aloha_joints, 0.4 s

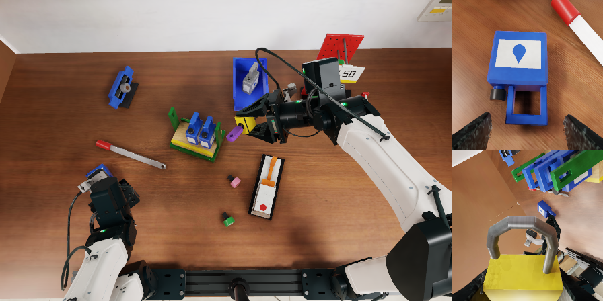R joints 15 96 76 -32 -57 72, 349 -4 237, 10 90 -43, -53 -32 -78, 44. L joints 15 63 10 6 -18 -18, 236 358 42, 56 45 -69, 64 -77 1, 59. Camera 56 36 790, 37 1 -93, -1 -100 -1
[0.259, 1.094, 0.176, 0.102, -0.310, -0.316, 0.64, 0.260, 1.679, 1.319, -0.560, -0.997, 1.256, 0.47]

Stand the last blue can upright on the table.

[0.298, 1.318, 0.155, 0.330, -0.271, -0.271, 0.63, 0.260, 1.679, 1.319, -0.560, -0.997, 1.256, 0.33]
